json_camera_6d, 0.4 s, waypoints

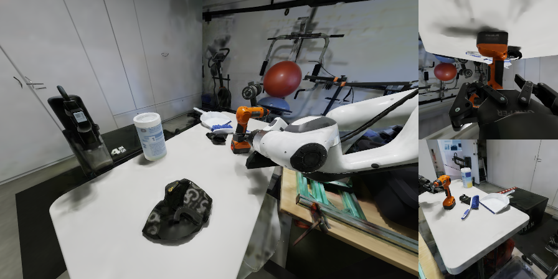R 172 -25 590, -12 -19 97, -99 7 -11, 88. Camera 431, 4 -84 -54
{"arm": {"position": [0.172, -0.025, 0.590], "rotation": [0.047, 0.979, 0.199, -0.992, 0.070, -0.109], "gripper": 0.088}}

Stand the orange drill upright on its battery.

{"arm": {"position": [0.176, -0.037, 0.550], "rotation": [0.051, 0.982, 0.184, -0.991, 0.072, -0.109], "gripper": 0.088}}
